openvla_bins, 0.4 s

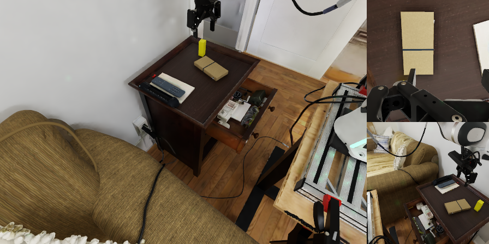R 85 -359 729, 7 65 76, -80 49 -35, 88. Camera 587, -4 -57 -82

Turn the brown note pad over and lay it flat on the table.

142 152 198 123 136 122 255
